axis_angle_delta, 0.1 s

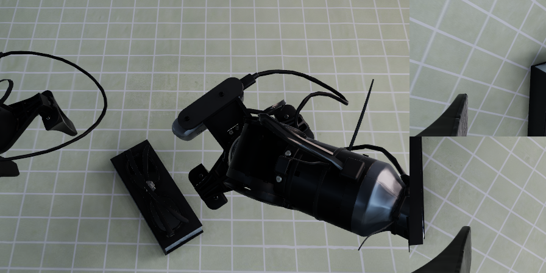R 243 -40 150, 44 1 -90, 54 -80 25, 99. L 263 251 114, 16 -34 -93, 45 -81 37, 99. Camera -23 -7 707, 46 4 -89, 4 -100 -2

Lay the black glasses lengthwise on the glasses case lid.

done
